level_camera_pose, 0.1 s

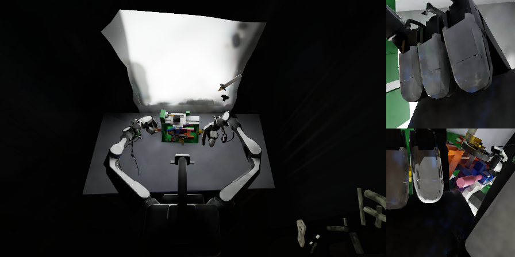R 123 1168 570, -60 21 -77, 35 -80 -49, 89, tips 34 133 70, 39 16 79, 26 76 4, 40 74 -8, 53 73 -26. L -227 1258 721, 94 32 -9, 3 17 98, 14, tips 37 -93 69, 36 -52 70, 20 -73 12, 33 -72 -2, 47 -71 -16. Camera 1301, 2 86 51, 100 -2 0
R531792393440521423535420451089t500500500i500500500m500500500r500500500l500500500 L443815430594532491503517598014t500500500i500500500m500500500r500500500l500500500

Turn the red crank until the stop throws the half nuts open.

R531792393440521423535421451094t500499500 L443812433594532492502517599000
